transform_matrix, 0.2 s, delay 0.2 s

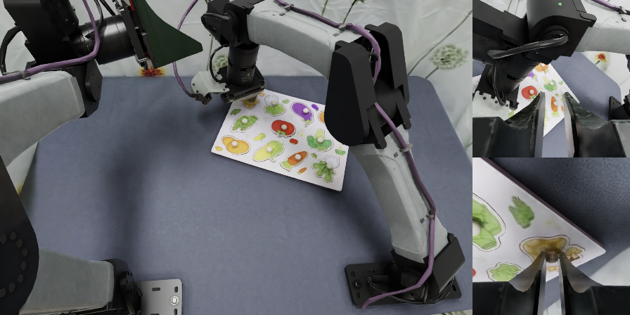R 443 -11 22, 8 5 -100, 92 37 9, 13. L 358 108 253, 37 -93 0, -78 -32 54, 19. Camera -25 77 565, 48 -7 -88, -8 -100 4
right matrix: -0.376 0.924 0.076 0.443 0.927 0.373 0.046 -0.011 0.014 0.088 -0.996 0.022; gripper: 0.013
left matrix: 0.505 -0.779 0.373 0.358 0.200 -0.315 -0.928 0.108 0.840 0.543 -0.004 0.253; gripper: 0.019

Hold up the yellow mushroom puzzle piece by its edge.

right matrix: -0.344 0.932 0.113 0.444 0.939 0.339 0.064 -0.009 0.021 0.128 -0.992 0.057; gripper: 0.000
